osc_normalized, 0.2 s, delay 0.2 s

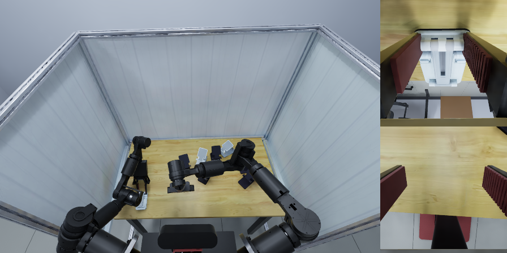R 299 45 179, 30 2 -95, 6 -100 0, 79. L 357 314 26, -59 -2 -81, 3 -100 0, 43. Camera -126 -11 1244, 65 0 -76, -2 -100 -1

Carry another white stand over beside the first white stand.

[0.000, 0.000, 0.000, 0.000, 0.000, 0.000, -0.87, 0.000, 0.000, 0.000, 0.000, 0.000, 0.000, -0.44]
